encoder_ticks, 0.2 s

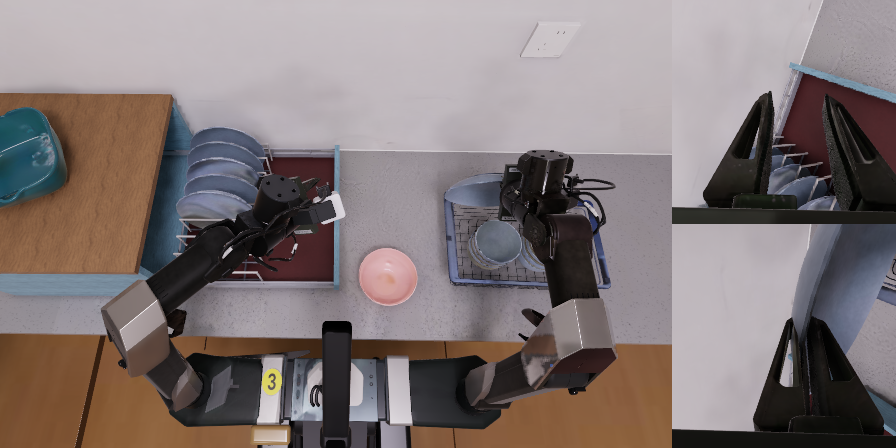R joints 1 92 -101 48 -6 89, 384 -336 342, 71 -10 -69, -70 -4 -71, 3. L joints -48 100 -105 32 16 45, 346 36 361, 71 -47 -53, -69 -32 -65, 29. Camera 5 -1 1025, 38 0 -92, 1 -100 1
2058,3092,897,2594,1976,3061,3,1502,3184,857,2417,2230,2561,29

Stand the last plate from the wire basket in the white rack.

2177,3110,874,2593,1993,3176,0,1505,3184,849,2418,2224,2560,30
